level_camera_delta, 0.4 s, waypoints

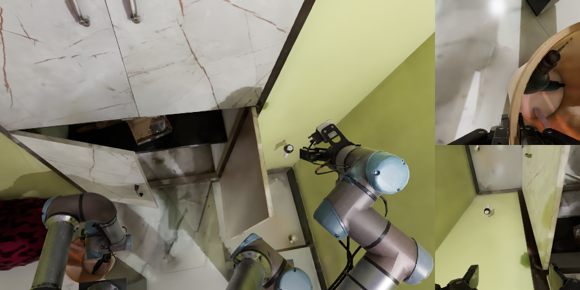R 375 787 308, 0 87 49, -100 3 -7, 87. L -475 1921 147, -6 99 -11, -50 -13 -86, 13. Camera 1999, 10 93 36, 99 -10 0

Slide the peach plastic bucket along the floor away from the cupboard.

L665498509500557500488
